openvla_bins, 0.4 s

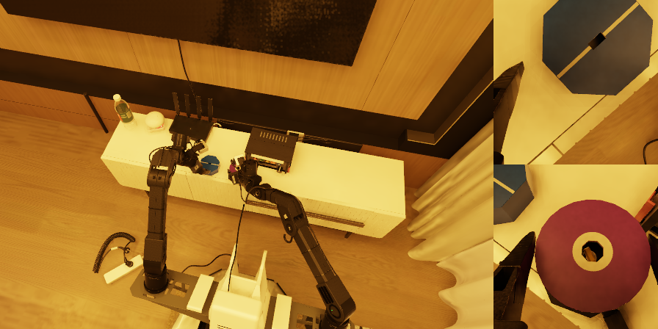R -37 19 1444, -31 -38 87, 93 -32 19, 80. L -203 -5 1461, 48 13 87, 56 72 -41, 100. Camera 1320, 1 -51 -86

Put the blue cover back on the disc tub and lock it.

128 131 132 128 128 128 99 146 132 146 129 130 131 255
